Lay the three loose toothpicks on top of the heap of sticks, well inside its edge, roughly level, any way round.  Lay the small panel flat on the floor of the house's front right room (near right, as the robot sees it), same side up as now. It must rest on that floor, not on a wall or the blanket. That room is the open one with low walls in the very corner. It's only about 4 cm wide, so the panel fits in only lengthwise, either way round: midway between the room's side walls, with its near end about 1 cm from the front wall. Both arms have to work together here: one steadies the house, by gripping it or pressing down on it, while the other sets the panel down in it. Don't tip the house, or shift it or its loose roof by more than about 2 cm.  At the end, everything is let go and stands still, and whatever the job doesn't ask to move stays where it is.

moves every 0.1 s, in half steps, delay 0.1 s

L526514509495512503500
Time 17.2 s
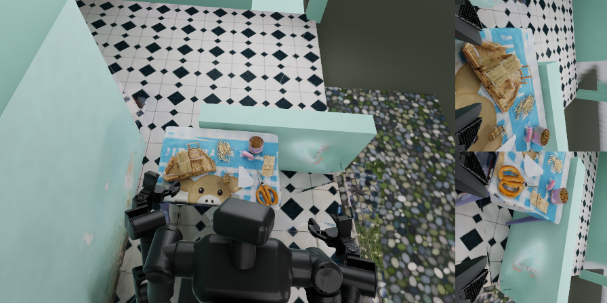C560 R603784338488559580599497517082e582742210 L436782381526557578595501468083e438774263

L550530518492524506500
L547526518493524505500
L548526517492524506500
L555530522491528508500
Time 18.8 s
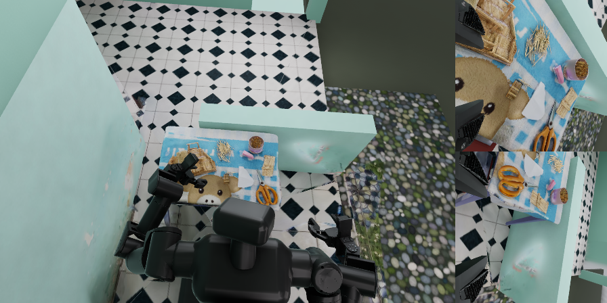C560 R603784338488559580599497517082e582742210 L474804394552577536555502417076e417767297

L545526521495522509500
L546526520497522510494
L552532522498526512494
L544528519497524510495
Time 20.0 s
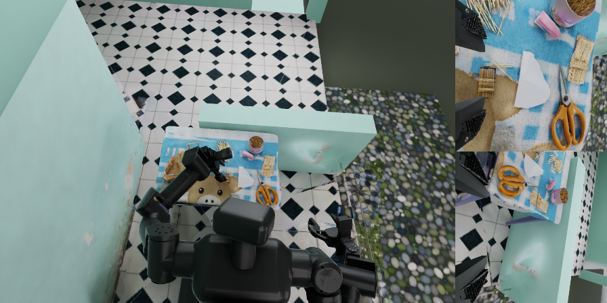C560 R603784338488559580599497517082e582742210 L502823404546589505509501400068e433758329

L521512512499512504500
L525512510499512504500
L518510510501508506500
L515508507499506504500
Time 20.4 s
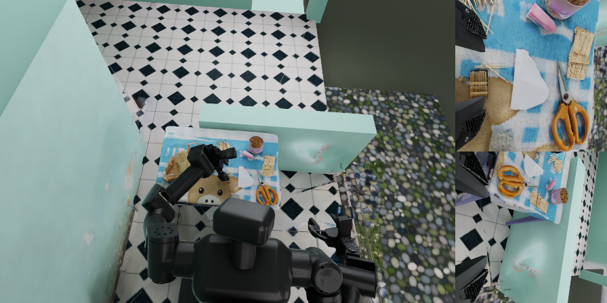C560 R603784338488559580599497517082e582742210 L506826406543590501502500400068e437757333

L513504506500506503500
L509504508500506503500
L509504505
L509504505500504503500
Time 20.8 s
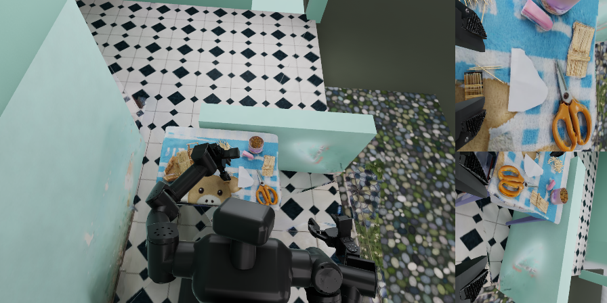C560 R603784338488559580599497517082e582742210 L508827407542591499498500400068e441756335

L509504505500506503500
L507502504
L502500504
hold
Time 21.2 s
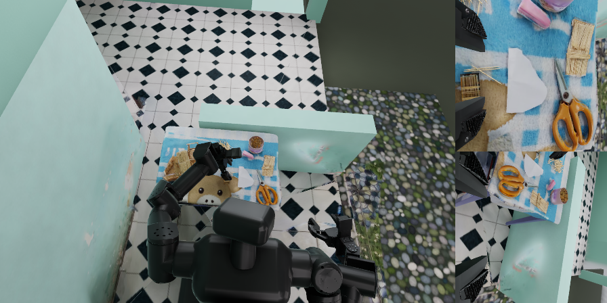C560 R603784338488559580599497517082e582742210 L510828407541591498495500400068e443755336

hold
hold
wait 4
L503504500500500500470
L506508499500500500470
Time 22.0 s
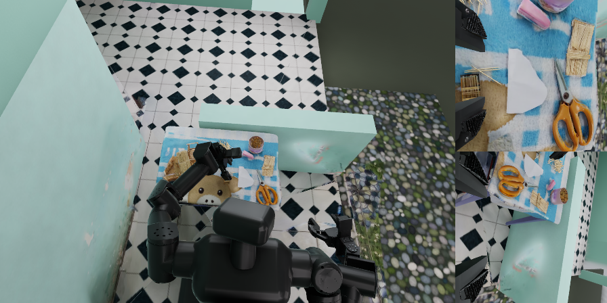C560 R603784338488559580599497517082e582742210 L510828407540591498495500400066e443755337

L506510499500500500475
L504510498500498500489
L504512498
L504512498
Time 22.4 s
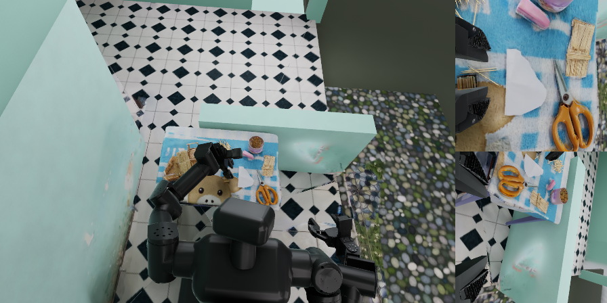C560 R603784338488559580599497517082e582742210 L511829408540591498496500400039e444755337

L503514497
L503514497
L503514497
L501514496
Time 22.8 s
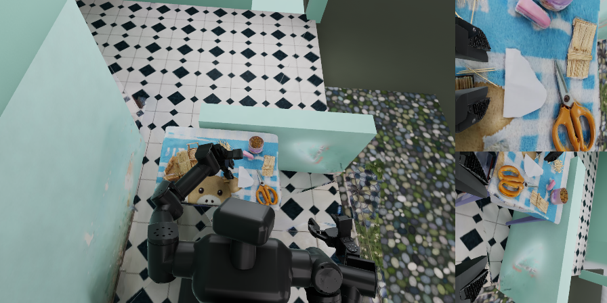C560 R603784338488559580599497517082e582742210 L512831408540591499496500400039e445755337

L501514496e495496503
L501514496e495494503
L494510501
L494508501
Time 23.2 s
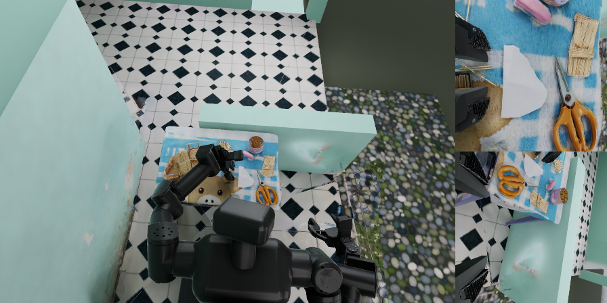C560 R603784338488559580599497517082e582742210 L512834407541591498496500400039e445755337

L497508500
L498510499
L500510497
L503510497
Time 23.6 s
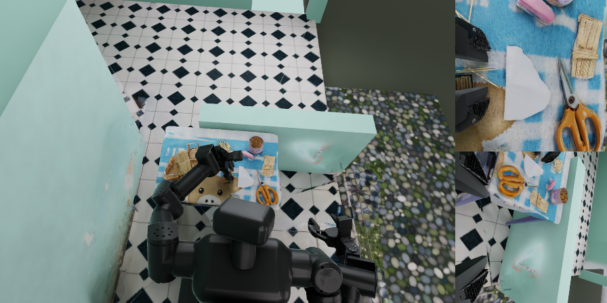C560 R603784338488559580599497517082e582742210 L511835408540592499496500400039e446755337

L501510496
L500500500
hold
hold
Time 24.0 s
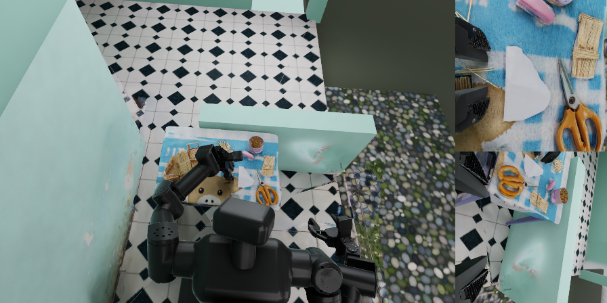C560 R603784338488559580599497517082e582742210 L512836408540592499496500400039e446755337

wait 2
L500500500500500500491
L500498503500500500491
L501498506500500500484
L501498506500500500488
